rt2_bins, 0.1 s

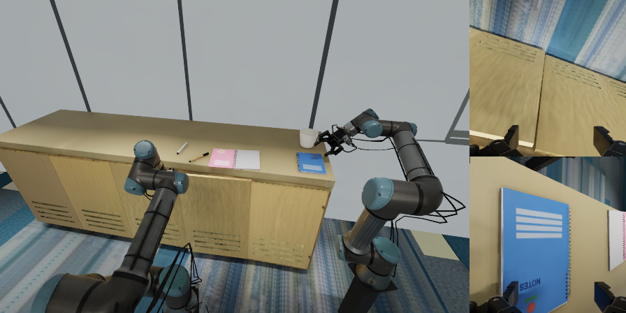R 468 -321 75, 21 66 -73, 21 69 69, 88. L 372 531 31, 51 -2 -86, -1 100 -2, 88. Camera -566 325 719, 84 -13 -52, -15 -99 1

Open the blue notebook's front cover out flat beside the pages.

0 127 128 128 128 128 128 0 128 128 128 128 128 128 0
